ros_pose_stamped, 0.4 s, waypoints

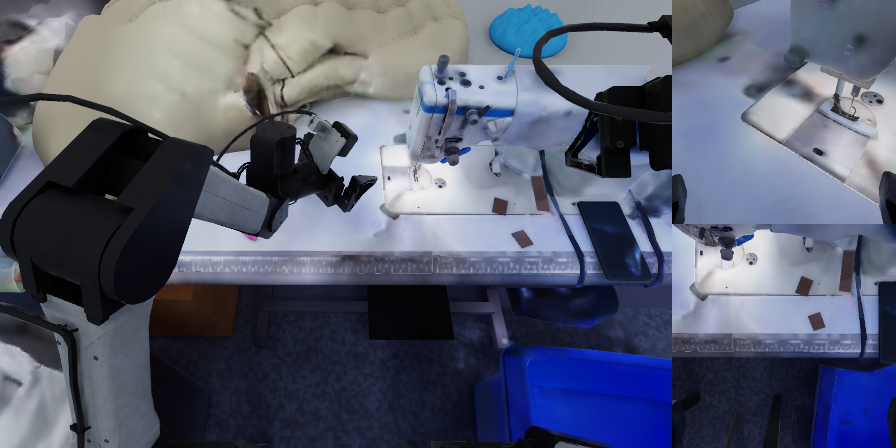R 275 -270 317, 45 2 -89, 2 -100 -1, 98. L 474 -25 63, 57 -75 -33, -79 -61 2, 97. Camera 48 2 571, 51 1 -86, 1 -100 0
right_pose: {position: {x: 0.2747, y: -0.2696, z: 0.3169}, orientation: {x: -0.973, y: -0.009, z: -0.232, w: 0.008}}
right_gripper: {position: 0.0981}
left_pose: {position: {x: 0.4740, y: -0.0251, z: 0.0635}, orientation: {x: 0.736, y: -0.355, z: 0.515, w: 0.259}}
left_gripper: {position: 0.0972}

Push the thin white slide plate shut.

right_pose: {position: {x: 0.2748, y: -0.2696, z: 0.3170}, orientation: {x: -0.973, y: -0.009, z: -0.232, w: 0.008}}
right_gripper: {position: 0.0982}
left_pose: {position: {x: 0.4736, y: -0.0230, z: 0.0700}, orientation: {x: 0.731, y: -0.354, z: 0.522, w: 0.259}}
left_gripper: {position: 0.0979}
